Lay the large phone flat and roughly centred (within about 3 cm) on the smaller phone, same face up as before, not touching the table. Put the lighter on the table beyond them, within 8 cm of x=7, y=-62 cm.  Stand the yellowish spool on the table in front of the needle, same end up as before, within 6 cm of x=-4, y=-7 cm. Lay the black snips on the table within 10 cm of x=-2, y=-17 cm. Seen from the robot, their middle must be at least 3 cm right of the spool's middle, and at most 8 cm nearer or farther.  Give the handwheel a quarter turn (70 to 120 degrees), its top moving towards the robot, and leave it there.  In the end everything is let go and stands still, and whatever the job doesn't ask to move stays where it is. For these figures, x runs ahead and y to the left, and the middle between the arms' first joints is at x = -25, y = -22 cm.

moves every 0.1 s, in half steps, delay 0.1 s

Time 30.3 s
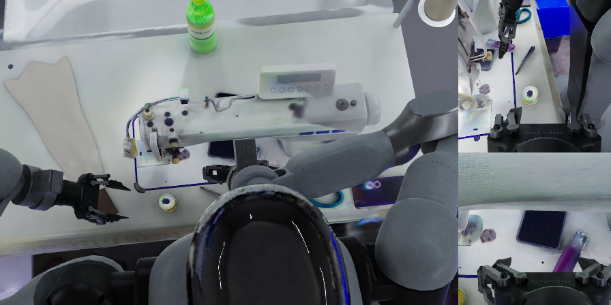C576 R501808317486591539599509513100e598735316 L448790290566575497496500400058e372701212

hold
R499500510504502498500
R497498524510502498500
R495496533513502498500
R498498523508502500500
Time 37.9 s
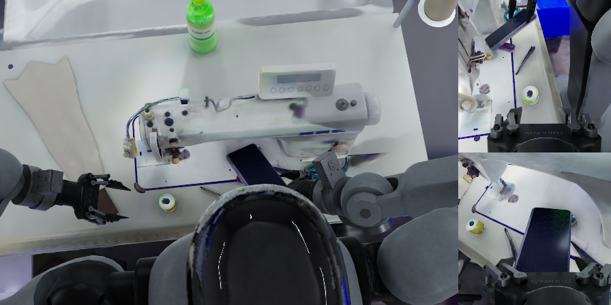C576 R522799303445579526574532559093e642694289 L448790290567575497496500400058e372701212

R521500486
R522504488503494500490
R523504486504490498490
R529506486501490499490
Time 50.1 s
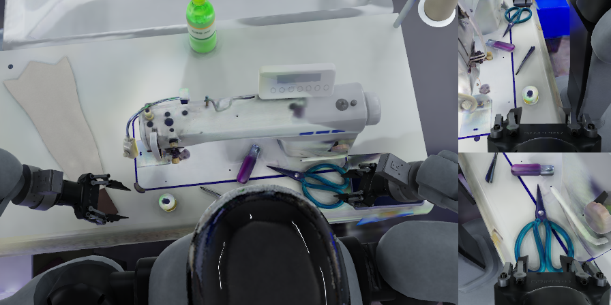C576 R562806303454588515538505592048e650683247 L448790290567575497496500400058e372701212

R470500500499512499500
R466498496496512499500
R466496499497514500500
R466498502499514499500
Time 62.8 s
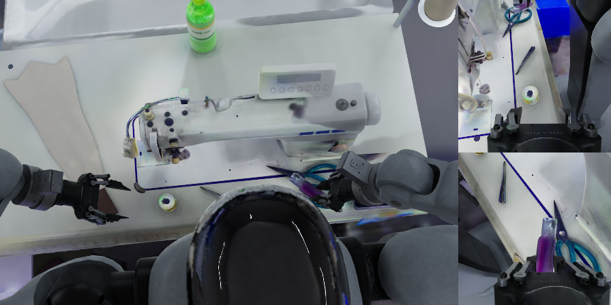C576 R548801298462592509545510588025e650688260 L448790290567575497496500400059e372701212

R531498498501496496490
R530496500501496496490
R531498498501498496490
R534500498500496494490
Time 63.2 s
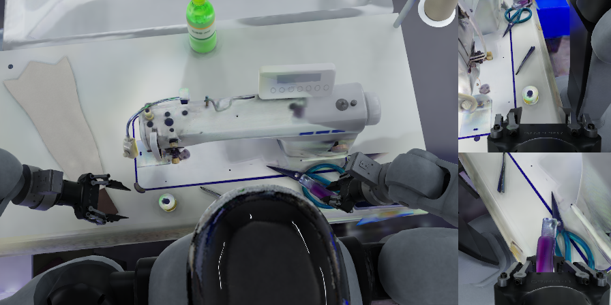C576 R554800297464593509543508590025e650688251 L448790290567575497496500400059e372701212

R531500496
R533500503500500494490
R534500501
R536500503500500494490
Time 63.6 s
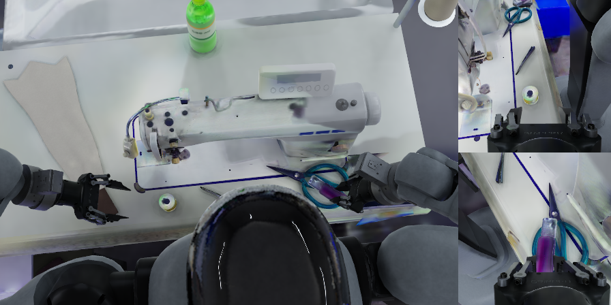C576 R559800297466594508541508591025e650687246 L448790290567575497496500400059e372701212

R534500504
R534500504498500496490
R536500505498500496490
R537500507500500494490
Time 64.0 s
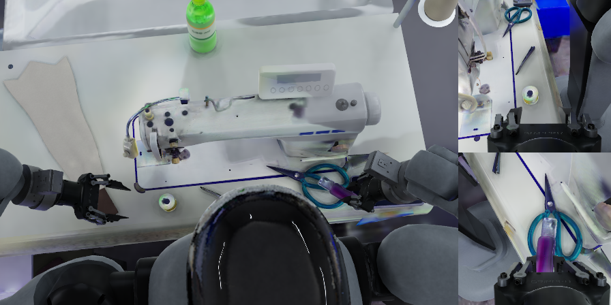C576 R565799297468594506541508591025e650685241 L448790290567575497496500400059e372701212

R533500505
R530500506498502496490e498484496
R533500508e500482500
R534502510500502494490
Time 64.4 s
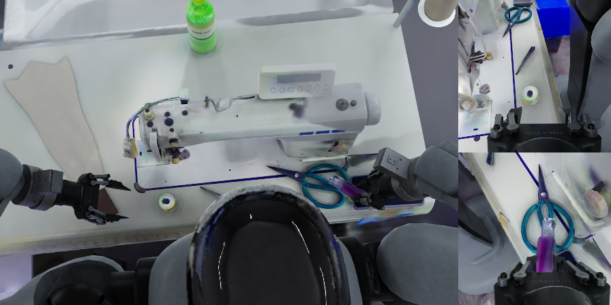C576 R571799298470595506541507591025e649683239 L448790290567575497496500400059e372701212

R537502510498502493490
R533500508
R535500512498502496490
R536500511498504496490
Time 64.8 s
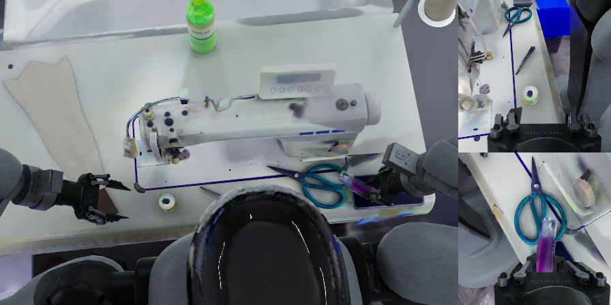C576 R576799299472596505541507591025e649682238 L448790290567575497496500400059e372701212

R533500511
R530502514500502494490e501486511
R528502520497502494490e502488521
R526502519496502496490
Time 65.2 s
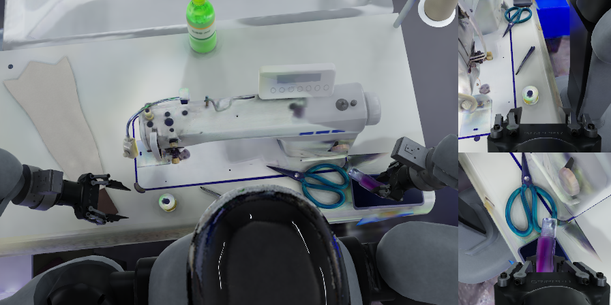C576 R581799302475597504543507590025e649681238 L448790290567575497496500400059e372701212

R529502521498504496490
R529502518498504496490
R528502520497502494490
R528502523497502494490
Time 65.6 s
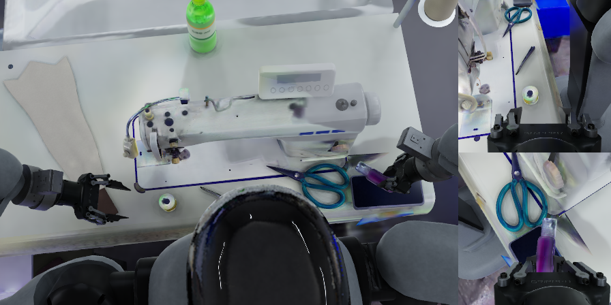C576 R586799305477597503545508589025e649681241 L448790290567575497496500400059e372701212

R525502520
R522504520497504497490
R518506525
R517506526497502497490
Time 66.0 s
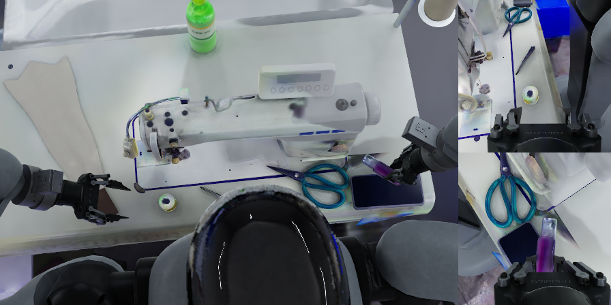C576 R590799310479598501546509588025e650681245 L448790290567575497496500400059e372701212

R517506526494502497490
R517506526494504497490
R518506527497504497490
R518508525496504496490
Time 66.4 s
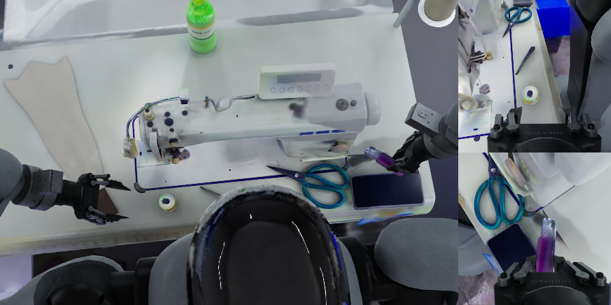C576 R592800315479598499547511588025e650682250 L448790290567575497496500400059e372701212

R515506522
R515508522
R514510523497502500490
R515514525
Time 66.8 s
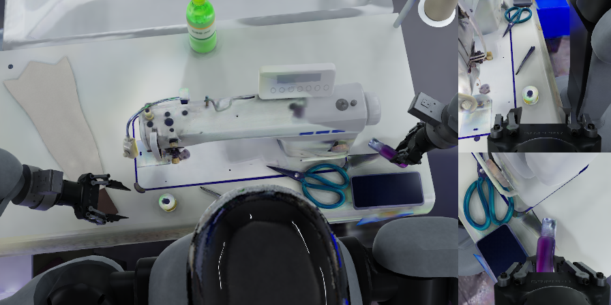C576 R594801320479598498548512587025e650683254 L448790290567575497496500400059e372701212

R515512528499502501490
R513512528
R516510530499502501490
R514510529
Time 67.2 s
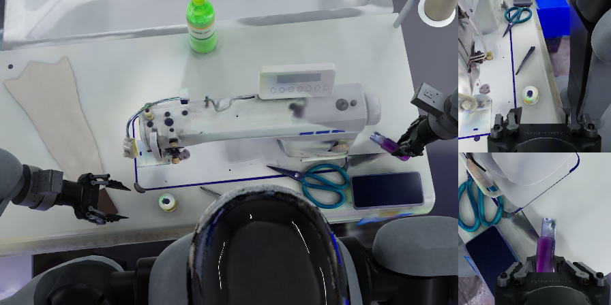C576 R596803324478597497548514586025e650687257 L448790290567575497496500400059e372701212

R514508526
R512510522502502504490
R512510519
R516512515500502503490
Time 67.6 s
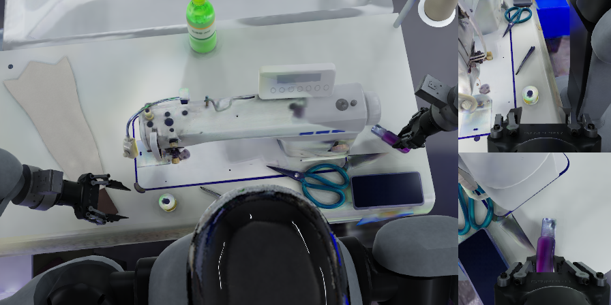C576 R598805329475597497548515586025e650691260 L448790290567575497496500400059e372701212

R512512514
R513512512500500503490
R511510512
R513510509500502503490
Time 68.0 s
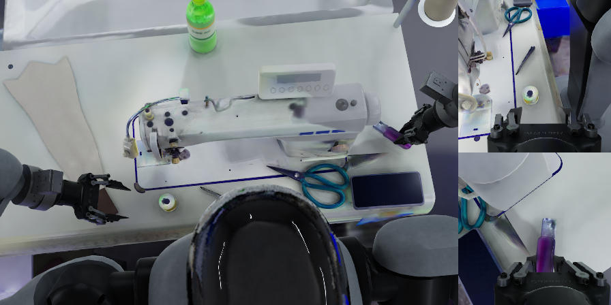C576 R599807332473596498548516586025e650693261 L448790290567575497496500400059e372701212

R510508509
R509506505
R504508501
R506510500
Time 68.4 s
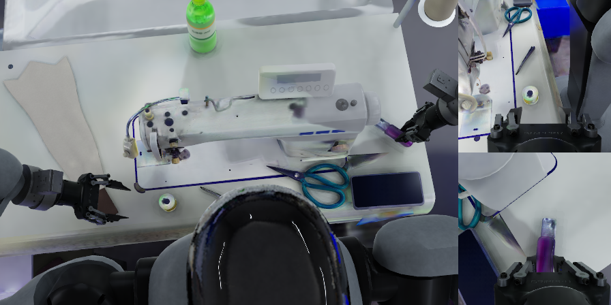C576 R600808334471596498548516586025e650694262 L448790290567575497496500400059e372701212

R506512500
R506514500
R504514498
R506512497
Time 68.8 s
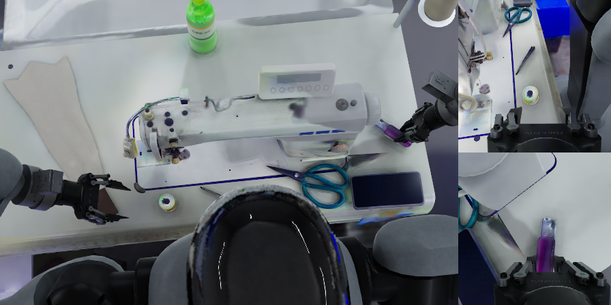C576 R600810334471596498548516586025e649695262 L448790290567575497496500400059e372701212

R506512497
R506510500
R504510498
R504512498
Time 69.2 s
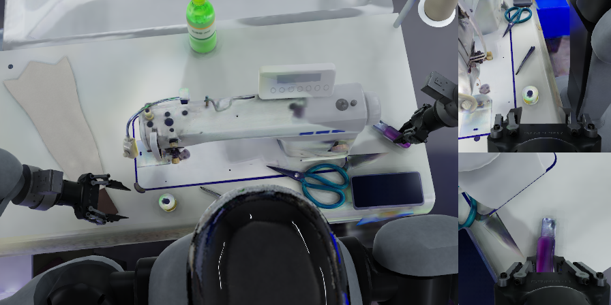C576 R600812334471596498548516586025e649695263 L448790290567575497496500400059e372701212

R506512497
R504508498500500500528
R506504500500500500528
R504502498500500500524
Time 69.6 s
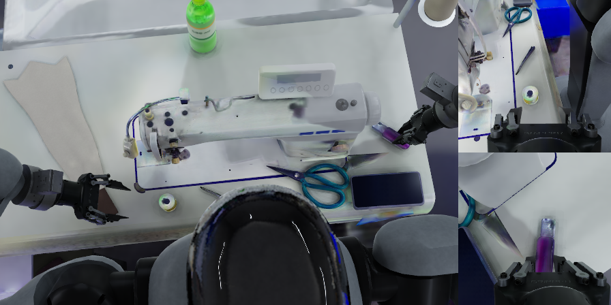C576 R600813334471596498548516586036e649696263 L448790290567575497496500400059e372701212

R504502498499500499508
R506502497
R503502500
hold
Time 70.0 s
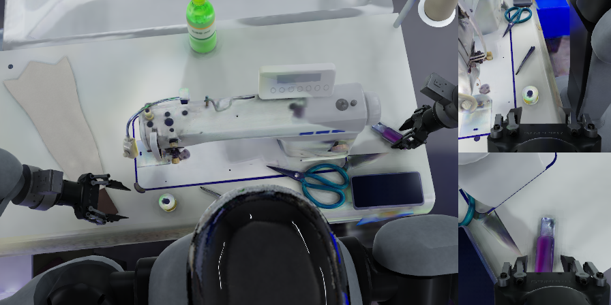C576 R601813334471596498548516586051e649696263 L448790290567575497496500400059e372701212

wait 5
R501492499
R503484500
R503474500
R501470501
R500472503
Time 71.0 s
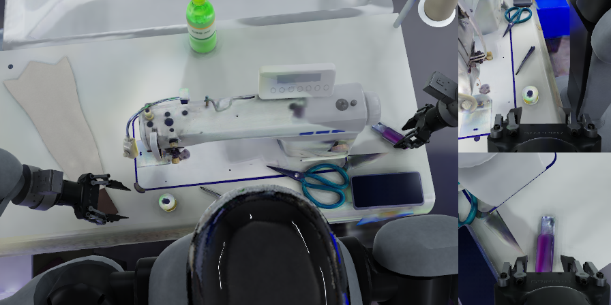C576 R602810333472596497548516586051e650694262 L448790290567575497496500400059e372701212

R494472503504496504540
R489470503507492507540
R489470503508492510529
R489476503506494508511
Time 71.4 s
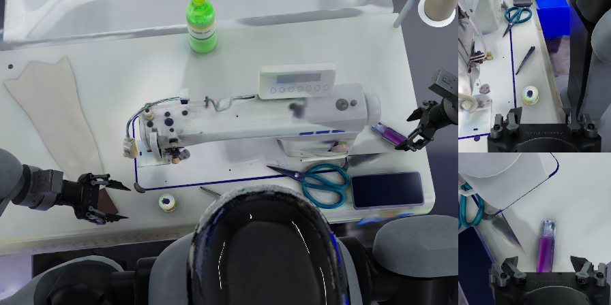C576 R601805334469595499544515588085e650691260 L448790290567575497496500400059e372701212

R492476503506494505500
R487472505506492508500
R487470505508490510500
R489470506508490510500
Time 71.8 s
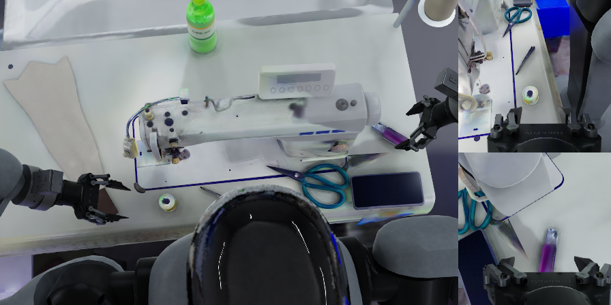C576 R599800334464593502539514591091e650689258 L448790290567575497496500400059e372701212

R489468503506492508500
R492478503504494504500
R492478503505494507500
R487474505506492508500
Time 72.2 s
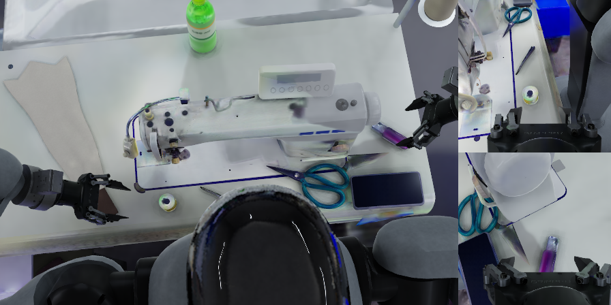C576 R597796335459591503533512594091e650686257 L448790290567575497496500400059e372701212

R492470506506492508500
R489468506508490510500
R492470506508490510500
R496480504503496506500
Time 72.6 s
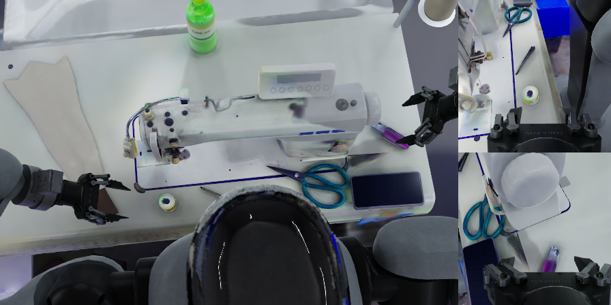C576 R595790336453588503525510596091e650685255 L448790290567575497496500400059e372701212

R495480506503496506500
R490474505505492510500
R492470506505490510500
R493470507506492508500
